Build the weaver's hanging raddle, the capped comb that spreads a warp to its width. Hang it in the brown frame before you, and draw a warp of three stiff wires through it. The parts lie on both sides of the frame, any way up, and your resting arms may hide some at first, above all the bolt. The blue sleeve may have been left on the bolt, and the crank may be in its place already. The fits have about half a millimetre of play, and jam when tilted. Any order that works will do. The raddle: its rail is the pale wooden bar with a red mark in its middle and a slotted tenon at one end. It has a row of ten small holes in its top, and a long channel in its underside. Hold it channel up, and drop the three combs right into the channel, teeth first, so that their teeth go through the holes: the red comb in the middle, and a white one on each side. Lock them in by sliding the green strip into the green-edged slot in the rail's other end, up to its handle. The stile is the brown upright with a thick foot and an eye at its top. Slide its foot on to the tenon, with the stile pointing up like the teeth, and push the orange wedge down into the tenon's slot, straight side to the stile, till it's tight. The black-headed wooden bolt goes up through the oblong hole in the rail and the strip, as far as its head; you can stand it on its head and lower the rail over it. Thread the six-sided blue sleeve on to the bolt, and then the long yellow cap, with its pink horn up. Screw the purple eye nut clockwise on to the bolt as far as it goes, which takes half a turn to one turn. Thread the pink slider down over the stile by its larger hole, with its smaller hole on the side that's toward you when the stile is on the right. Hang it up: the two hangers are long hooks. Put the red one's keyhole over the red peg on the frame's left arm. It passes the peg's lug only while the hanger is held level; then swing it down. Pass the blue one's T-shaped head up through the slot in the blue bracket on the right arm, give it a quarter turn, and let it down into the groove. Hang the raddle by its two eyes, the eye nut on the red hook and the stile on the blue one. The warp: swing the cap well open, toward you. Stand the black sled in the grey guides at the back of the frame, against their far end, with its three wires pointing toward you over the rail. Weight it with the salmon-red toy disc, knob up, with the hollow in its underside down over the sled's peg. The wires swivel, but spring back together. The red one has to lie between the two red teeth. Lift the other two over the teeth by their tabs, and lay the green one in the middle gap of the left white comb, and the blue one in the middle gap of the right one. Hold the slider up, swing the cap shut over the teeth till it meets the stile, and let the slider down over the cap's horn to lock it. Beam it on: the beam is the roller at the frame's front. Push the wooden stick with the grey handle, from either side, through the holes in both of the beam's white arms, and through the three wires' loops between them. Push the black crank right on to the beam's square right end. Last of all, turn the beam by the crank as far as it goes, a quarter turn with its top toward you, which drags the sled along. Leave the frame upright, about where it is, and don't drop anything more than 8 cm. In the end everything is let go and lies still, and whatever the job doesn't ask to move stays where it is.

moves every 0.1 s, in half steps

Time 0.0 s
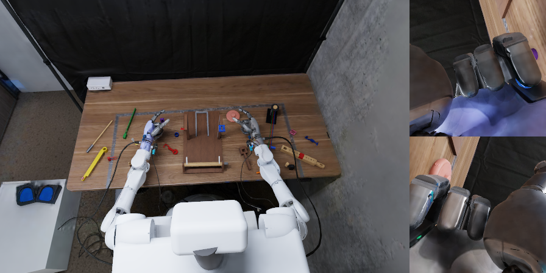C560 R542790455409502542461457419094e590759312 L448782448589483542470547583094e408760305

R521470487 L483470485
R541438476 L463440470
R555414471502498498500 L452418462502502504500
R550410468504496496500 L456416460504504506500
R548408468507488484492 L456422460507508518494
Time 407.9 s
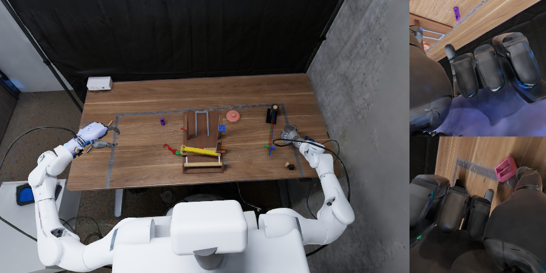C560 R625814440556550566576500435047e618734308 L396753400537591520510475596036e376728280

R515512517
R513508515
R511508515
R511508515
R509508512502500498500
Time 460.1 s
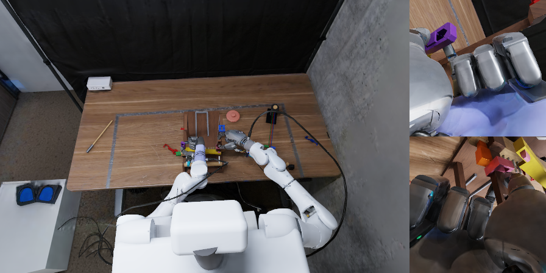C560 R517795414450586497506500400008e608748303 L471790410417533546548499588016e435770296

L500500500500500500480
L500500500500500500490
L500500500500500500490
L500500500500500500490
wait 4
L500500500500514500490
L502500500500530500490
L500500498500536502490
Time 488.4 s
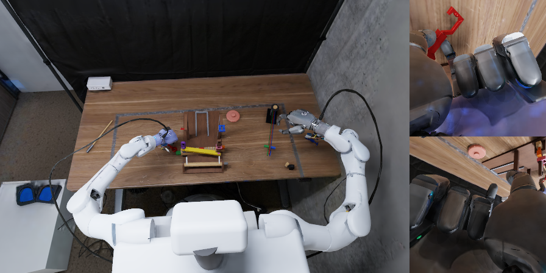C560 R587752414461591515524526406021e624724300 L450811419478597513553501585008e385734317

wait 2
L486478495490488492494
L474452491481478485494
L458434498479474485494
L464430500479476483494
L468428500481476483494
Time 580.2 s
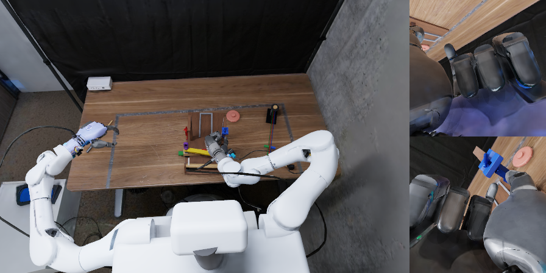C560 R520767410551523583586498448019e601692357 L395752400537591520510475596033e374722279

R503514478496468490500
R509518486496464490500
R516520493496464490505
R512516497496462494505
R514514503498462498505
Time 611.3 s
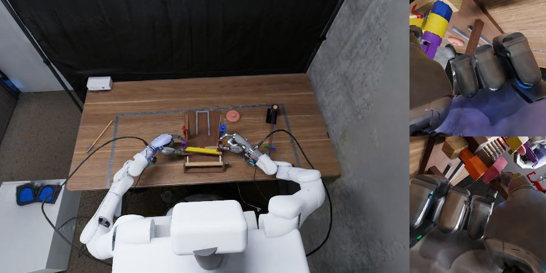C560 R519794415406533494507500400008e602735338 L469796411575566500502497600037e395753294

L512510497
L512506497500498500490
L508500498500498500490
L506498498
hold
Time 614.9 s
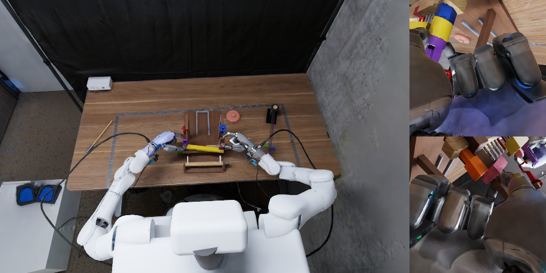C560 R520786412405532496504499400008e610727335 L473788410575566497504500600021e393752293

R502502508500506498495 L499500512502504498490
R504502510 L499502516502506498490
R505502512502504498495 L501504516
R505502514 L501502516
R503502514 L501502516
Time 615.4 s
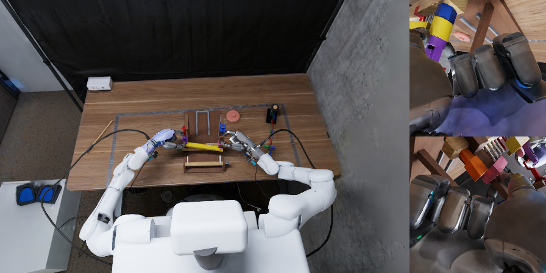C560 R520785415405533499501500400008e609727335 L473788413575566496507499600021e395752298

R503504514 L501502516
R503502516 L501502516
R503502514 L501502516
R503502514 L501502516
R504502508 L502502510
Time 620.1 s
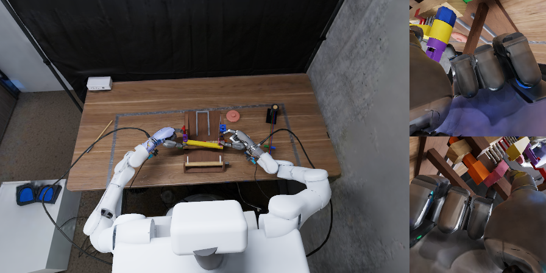C560 R521788418405532500500500400022e607730336 L472790417576565495508498600035e397753302

R540486500
R562484493500500498500
R569484483502496496500
R543494486
R541496480500496496500
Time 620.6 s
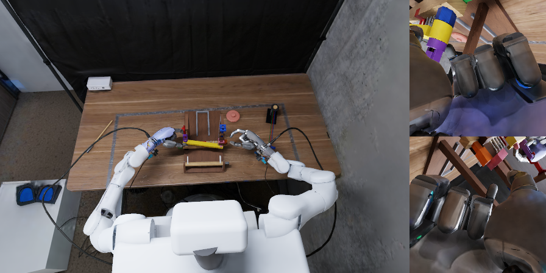C560 R533785415406534498503501400022e611727333 L472790417576565495508498600035e397753302

R548492462502490496500
R564494457502490496500
R562494459504490494500
R564494459504490492500
R566490461504490492500
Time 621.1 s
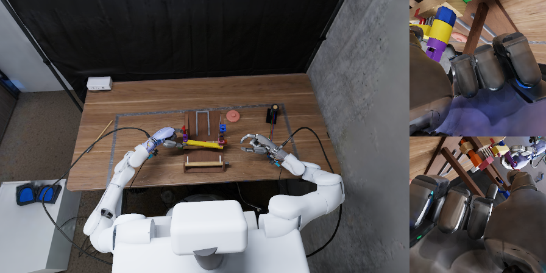C560 R547782405408537490513504401022e614725329 L472790417576565495508498600035e397753302

R564486463506490490500e517494473
R566484465507492488500e522496461
R564478467508494490500
R563474471510494490500
R563470473512494491500e513524431
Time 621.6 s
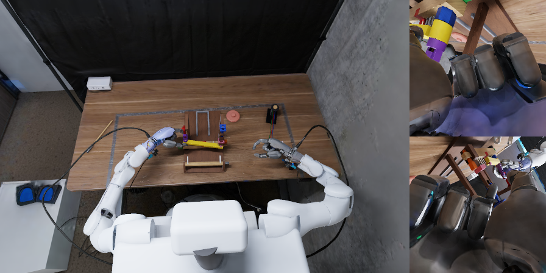C560 R562778395413546484522508403022e619725318 L472790417576565495508498600035e397753302

R567464473515496489500
R573460474517496485500
R575456478517498483500
R571454483517498483500
R571450487519500477500
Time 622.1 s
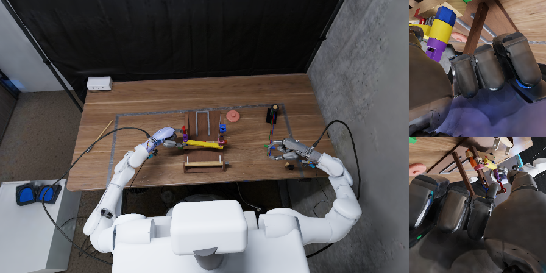C560 R578770388421560487528516405022e621727306 L472790417576565495508498600035e397753302

R572442492523500473500
R568438505523502471500e516474469
R557436519525506471500
R538444534522508469500
R526448547520510469500
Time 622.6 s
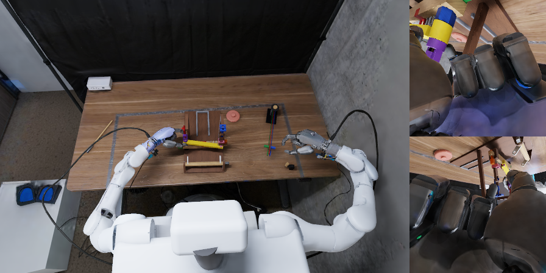C560 R592758392441580502530525408022e625720299 L472790417576565495508498600035e397753302

R507458558515510473500e499510478
R493468566511510479500e495528488
R487470563511510483500
R490474538508504490500
R487488527504504494500
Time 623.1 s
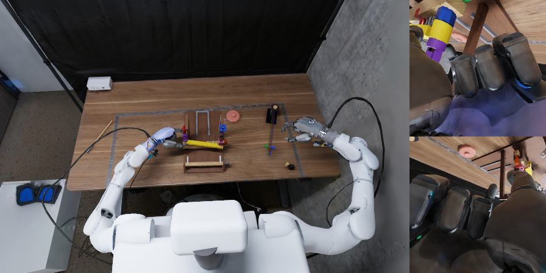C560 R591752405455588513527527408022e625722297 L472790417576565495508498600035e397753302

R486500531500504494500
R484496531500504494500
R487498525e496510510
R487500519500502496500e496514508
R489500517
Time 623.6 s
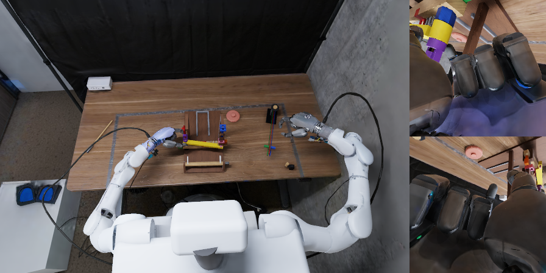C560 R589752411458590514525526407022e624724298 L472790417576565495508498600035e397753302

R489498513500502496500
R491500514
R491498514
R493498516500502498500
R498500510
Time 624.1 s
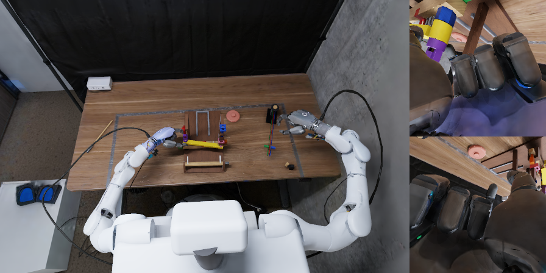C560 R587752414460590515524526406023e624724299 L472790417576565495508498600035e397753302

R496498502
hold
hold
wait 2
L484486499
L468472500
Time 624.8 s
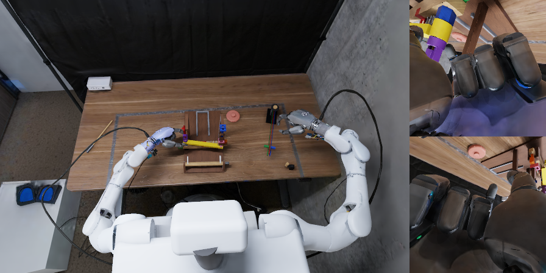C560 R587752414460591515524526406023e624724299 L470789417575565495508499600035e396752303

L463450518
L470438533500502500500
L481420555502504500496
L487412569504504500500
L497408572504502502495
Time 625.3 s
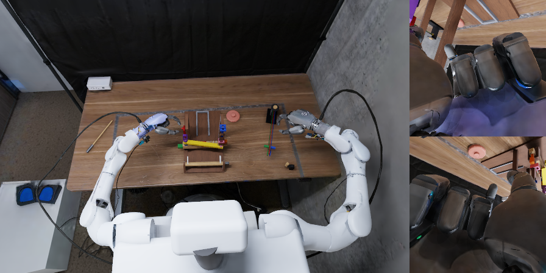C560 R587752414460591515524526406023e624723299 L464771428575566493510498599033e394747312

L505410566502502504500
L515404561506504506495
L523402557508502508500
L538404546507500512493
L552402535509498516495
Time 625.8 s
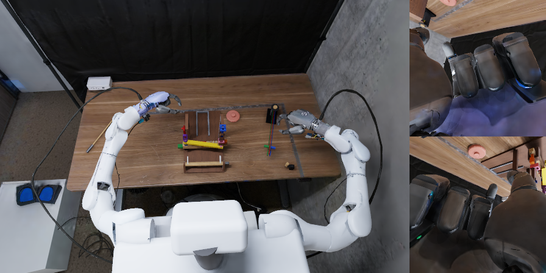C560 R587752414460591515524526406023e624723299 L468748442568573497510495599021e396740326

L573408518511496521492
L588416502513494525494
L593444482511494523492
L590466470507492520495
L582484468505492520500
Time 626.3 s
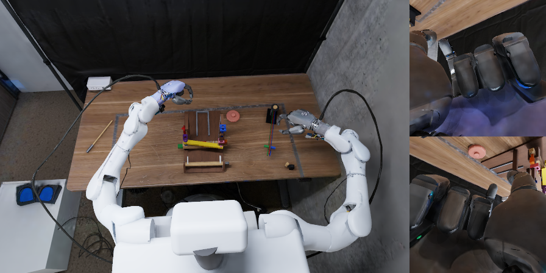C560 R587752414460591515524526406023e624723299 L483735443553585508503489599007e399737333

L580500462503494518500
L574520458499492518500
L574532454497490518500
L568540455495492516493
L558554455491494514493e529496523
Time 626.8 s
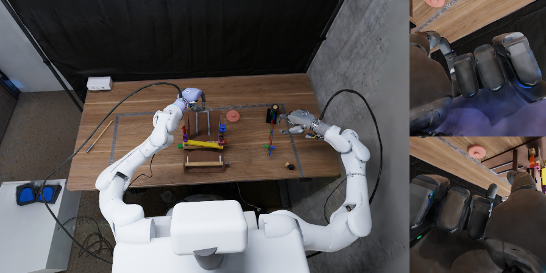C560 R587752414460591515524526406023e624723299 L499740435536593513493489599000e407737341

L548564458491492514500
L533538472496498508500
L529546473492500506500
L519556479490492508500
L528574469488492509500
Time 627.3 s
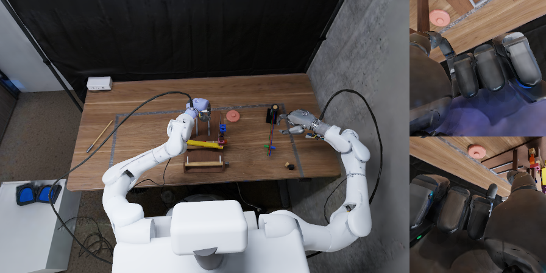C560 R587752414460591515524526406023e624723299 L505752428528596509487495599000e412737344

L521548479492498506500
L513550483490498504500
L507560486490494504500
L513578479486494505500
L509554482490498506500
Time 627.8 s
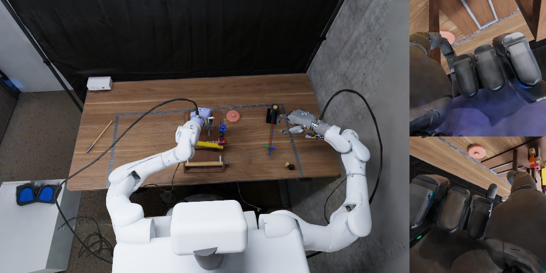C560 R587752414460591515524526406023e624723299 L508766424524597501483503598000e417740344

L505550486490498504500
L500562490488496503500
L501574486486496503500
L501552488490496502500
L502542490492498502500
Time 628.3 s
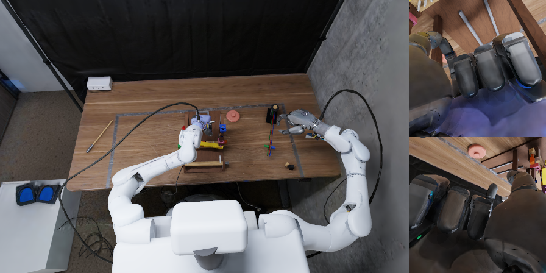C560 R587752414460591515524526406023e624723299 L507777422522597494479510597000e419743342

L502538492492498502500
L502540490492498502500
L502532492494498502500
L502528492494500502500
L502524494
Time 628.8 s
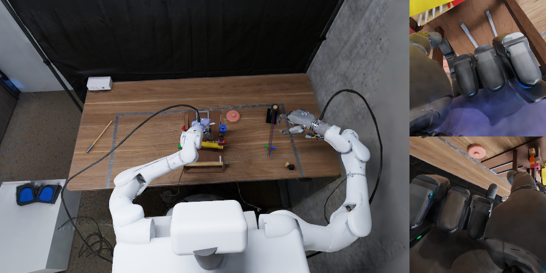C560 R587752414460591515524526406023e624723299 L507785421521597489478515596000e421744341

L504520494496500500500e508514490
L504518494
L502516496496498500500
L500516498
L502510498
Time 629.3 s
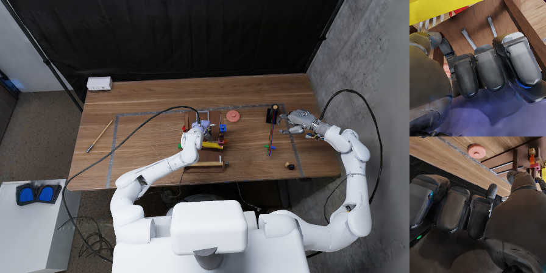C560 R587752414460591515524526406023e624723299 L507789421521597487477517596000e422746340

L504506496
L504502498
L504502498
L504502498
L504502498
L504502498
hold
L502516498
L502532496498502502500
L499528482496504502500
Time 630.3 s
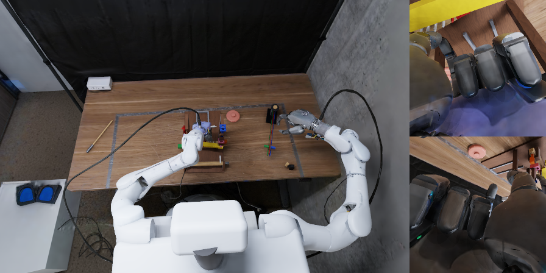C560 R587752414460591515524526406023e624723299 L507792420520597486477518596000e422747339

L495512472498506500500
L494504458500510500500
L495502448500516500500
L493500446500518500500
L489498447500518500500
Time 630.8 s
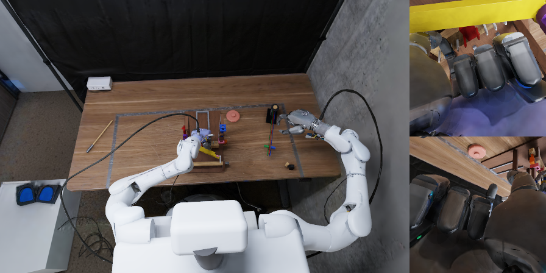C560 R587752414460591515524526406023e624723299 L506794410518597484487519597000e415749334

L484494453500518498500
L480494453500518498500
L474494457502516500500
L474494459502516500500
L470496460500518500500
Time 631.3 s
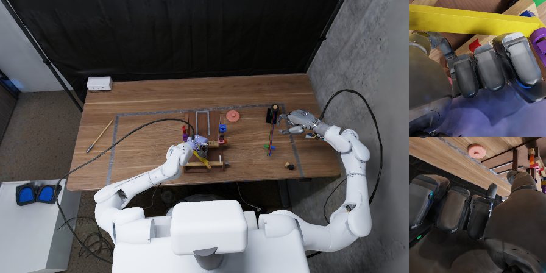C560 R587752414460591515524526406023e624723299 L501794398516597481502519598000e403747326

L466496462500518500500
L462494468502516500500
L459492470502516498500
L455494474502516498500
L453494480502516500500
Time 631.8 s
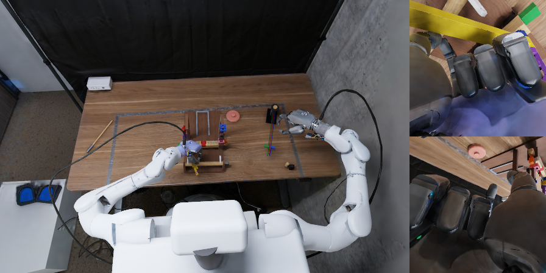C560 R587752414460591515524526406023e624723299 L490794388513597478519519596000e388739316

L453494484502516502500
L451494488502516500500
L448496489502516500500
L442498495502516502500
L444498499502516502500
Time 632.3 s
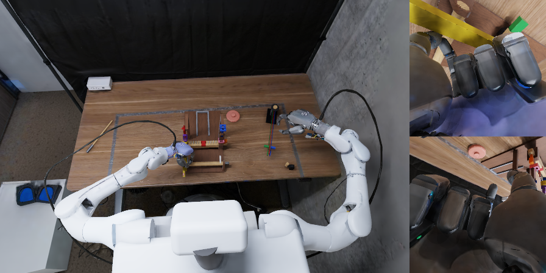C560 R587752414460591515524526406023e624723299 L478793384510597477534519592000e379727310

L442498505502516502500
L444498507500516500500
L449498514500512500500e492488490
L465498512502506502500e498502492
L473498511502506500500
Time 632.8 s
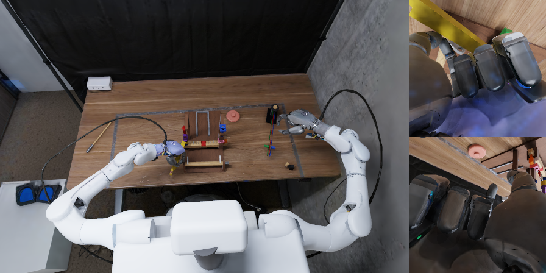C560 R587752414460591515524526406023e624723299 L468793385507597476545519588000e376722307

L476498509500508500500
L478500509
L480498509502504502500
L482498507
L482498509500504500500e504510498
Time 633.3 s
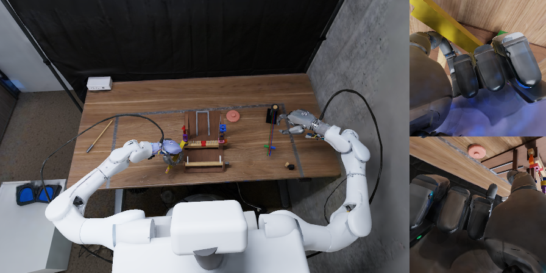C560 R587752414460591515524526406023e624723299 L464793386505597476548519585000e376721308

L484498507e506514498
L484498509500504500500
L484498509
L490498508
L498498504
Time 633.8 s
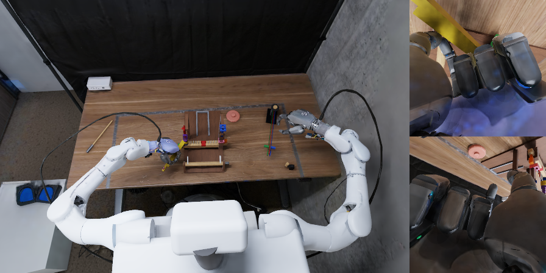C560 R587752414460591515524526406023e624723300 L461794387505597475551519584000e376723308

hold
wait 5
R505514528498504492509 L502492498
R511526555495510484509 L506486496
R511528563493512484505 L508484496
R509528561493514484510 L504480498
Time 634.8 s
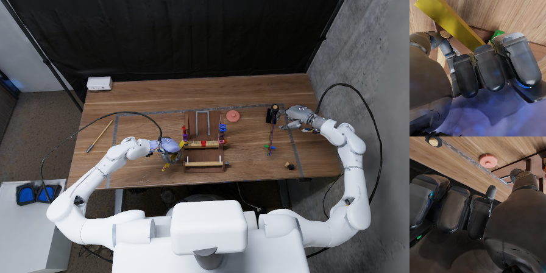C560 R590757424471595514519520404033e623722305 L462791386505597475551519584000e376723308

R511532561493514484510e488510539 L500478500
R509532559493512486505e486516543 L498476502e500506494
R507532560493512488511 L498486500e502512492
R513532563493514486511 L502494500
R513534559495514488505
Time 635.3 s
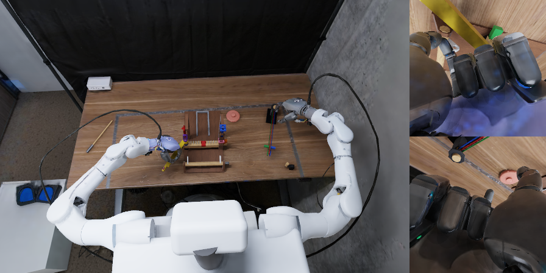C560 R593764438485598511510512401048e621723315 L462787387505597475551519584000e376723307

R511536559495514488512
R513540559493516488511
R511536557493516488505
R513536557493514486509 Le506516494
R511538559493514486509 Le506520494
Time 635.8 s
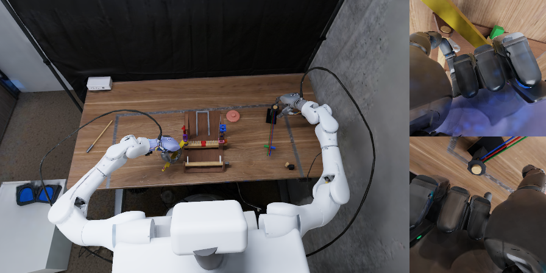C560 R598775455500600506496506400064e614726328 L462788386504597475551519584000e377725307

R511538559493516486505
R509538559493516484500 L496498502
R507536554493514484500
R504532546493510486500
R505522530494508490500
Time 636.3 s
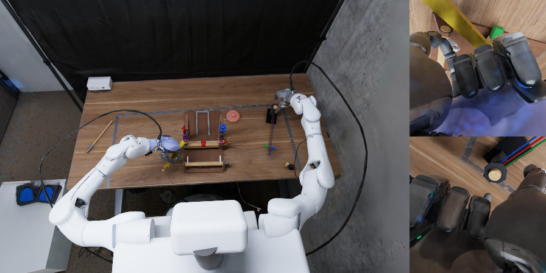C560 R601783468514599499485502401066e604726342 L462787386505597475551519584000e377726306

R503516526496506492500 Le504512496
R503516526496506490500 Le506514496
R499516524496506492500
R499512518498504494500
R499510514498504494500
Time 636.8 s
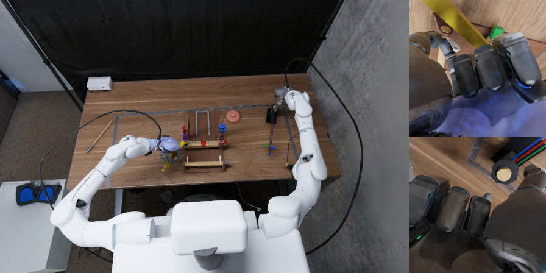C560 R602787473521598496480501402066e599724348 L462787386505597475551519584000e378727306

R499510514498504494500
R495510514
R499510512498502496500
R499508512498502494500
R496506508
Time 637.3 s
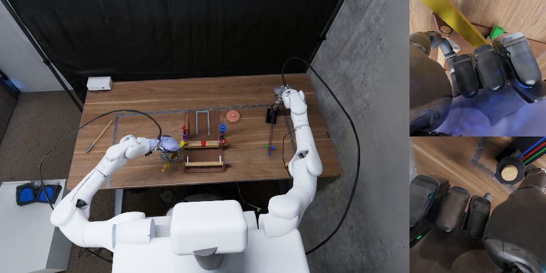C560 R602789476526597495478501403066e595723352 L462787386505597475551519584000e378727306

R496502504
hold
hold
R496502500
R496502500
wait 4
R500518500
R504530498
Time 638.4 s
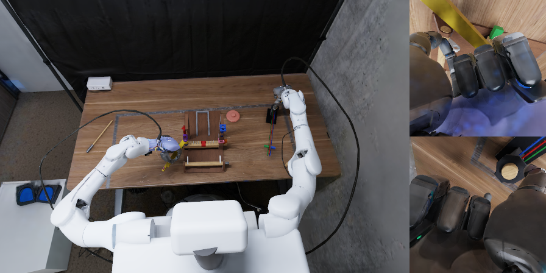C560 R602790477526597495478501403066e594723352 L462787386505597475551519584000e378727306

R506528494
R508524494
R506522498
R506524496
R504520496
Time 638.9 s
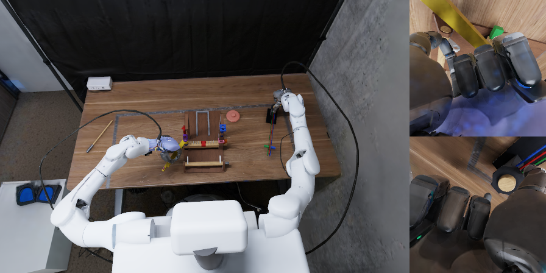C560 R603796476526596495478501403066e593724353 L462787386505597475551519584000e378727306

R504516496
R504516496498500502500
R504516496
R500508500498500500489
R496502504500500500489
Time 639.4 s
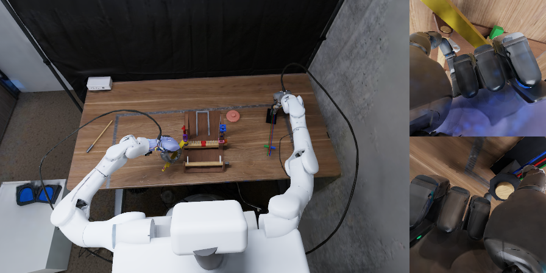C560 R604799476525597494478500403059e592724353 L462787386505597475551519584000e378727306

R496498504
hold
hold
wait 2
R502500500500500500460
R502500498500500500460
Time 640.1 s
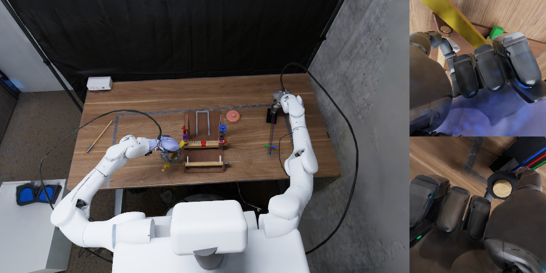C560 R603799476525597494478500402048e592724354 L462787386505597475551519584000e378727306

R502500498500500500460
R502500500500500500460
R502500500500500500460
hold
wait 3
R500486500
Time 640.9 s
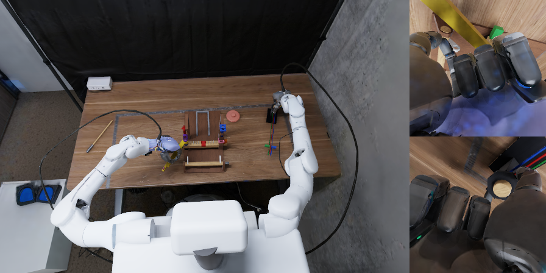C560 R603799476525597494478500402048e592724353 L462787386505597475551519584000e378727306

R500470500
R502458502
R502452506
R500470504
R498486504
